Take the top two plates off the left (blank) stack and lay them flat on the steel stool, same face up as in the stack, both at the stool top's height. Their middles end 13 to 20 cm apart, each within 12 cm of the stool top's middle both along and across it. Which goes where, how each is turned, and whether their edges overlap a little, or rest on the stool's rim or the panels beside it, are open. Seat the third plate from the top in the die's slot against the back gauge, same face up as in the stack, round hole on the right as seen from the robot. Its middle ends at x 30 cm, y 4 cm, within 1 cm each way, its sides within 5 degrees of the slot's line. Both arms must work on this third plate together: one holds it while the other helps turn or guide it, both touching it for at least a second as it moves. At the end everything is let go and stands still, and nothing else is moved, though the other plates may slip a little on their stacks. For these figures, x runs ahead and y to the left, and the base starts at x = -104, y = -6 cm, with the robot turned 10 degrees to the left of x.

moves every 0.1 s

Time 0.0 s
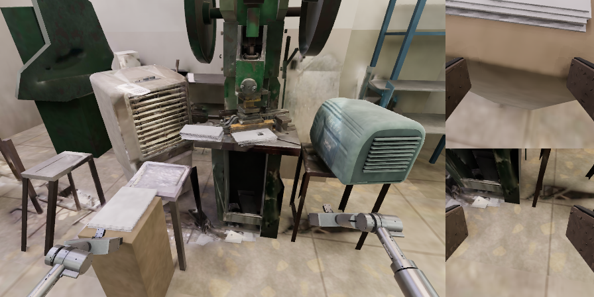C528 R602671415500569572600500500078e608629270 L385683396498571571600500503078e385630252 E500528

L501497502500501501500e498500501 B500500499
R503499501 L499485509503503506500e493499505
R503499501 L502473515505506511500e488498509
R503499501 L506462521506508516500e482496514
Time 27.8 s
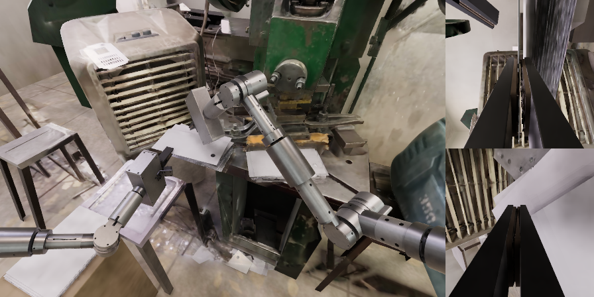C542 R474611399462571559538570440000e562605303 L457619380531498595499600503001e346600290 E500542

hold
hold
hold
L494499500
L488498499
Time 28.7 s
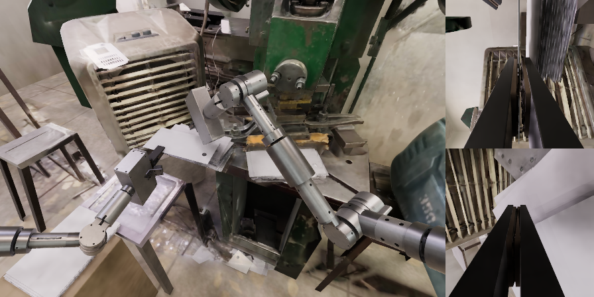C542 R474611399462571559538570440000e562605303 L449618380532498595499600503001e340595287 E500542

L487499500499500500499
L486499499
L486499499
L486499500499501500499
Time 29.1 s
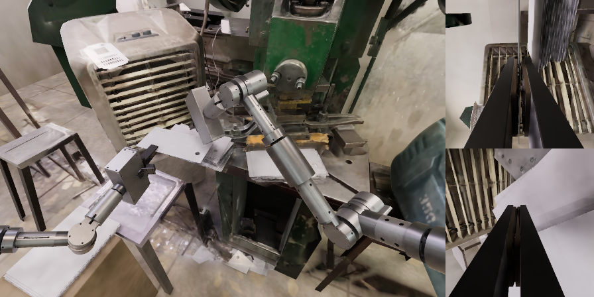C542 R474611399462571559538570440000e562605303 L444617380533499595499600502001e335591285 E500542

L486498500
L485498500
L486499499
L487499500
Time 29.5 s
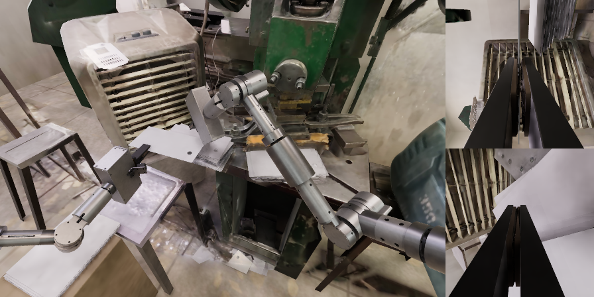C542 R474611399462571559538570440000e562605303 L438616380533499594499600501001e331586283 E500542

L486499500499501500499
L486499500
L486499500
L486500500
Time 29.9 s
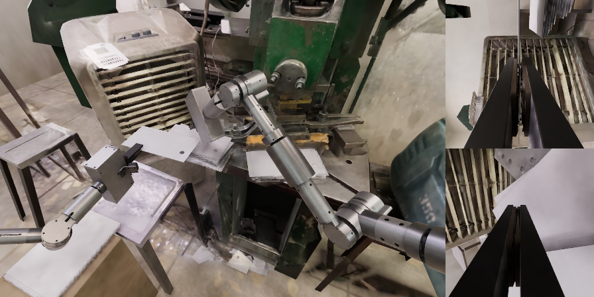C542 R474611399462571559538571440000e562605303 L432615380534500594500600500001e327581281 E500542

L485500500500501501499
L485499500
L486499500
L487500500499500500499
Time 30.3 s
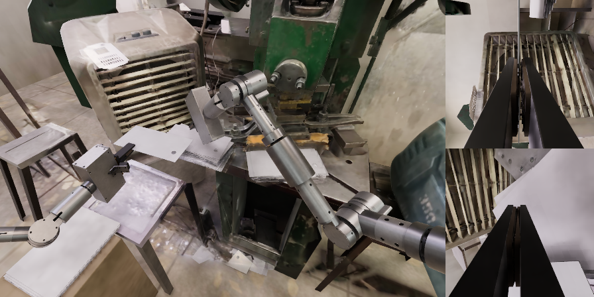C542 R474611399462571559538571440000e562605303 L427615380535500594499600500001e323576279 E500542

L487500501
L486500501
L486500500499501500499
L486500501
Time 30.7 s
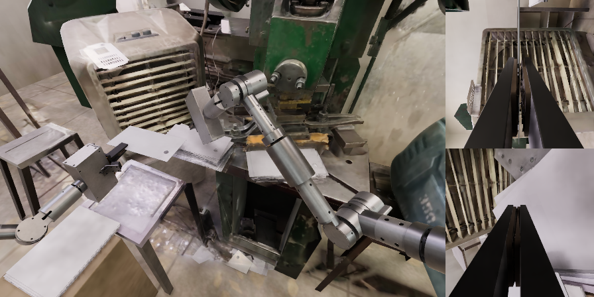C542 R474611399462571559538571440000e562605303 L420615380535501594500600499001e320570277 E500542

L485500501
L485500500
L486500500499501501499
L487501501
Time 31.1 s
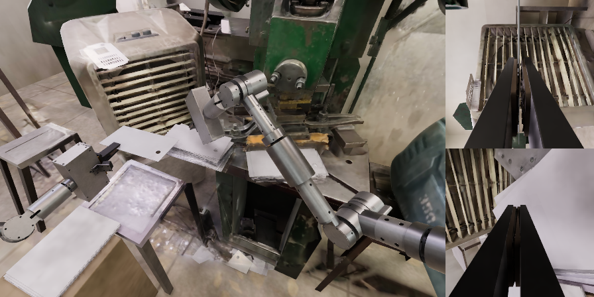C542 R474611399462571559538571440000e562605303 L415615380536502593499600498001e318565275 E500542

L486501502
L486502502499500501499
L486502502
L486501501499501500499
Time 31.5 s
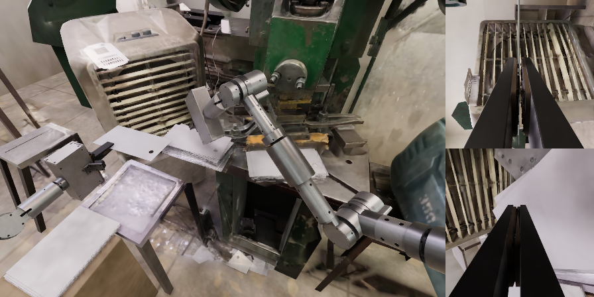C542 R474611399462571559538571440000e562605303 L409615381537503593499600497001e316560274 E500542

L486501501
L485501502499500501499
L486501502
L487502502499501501499
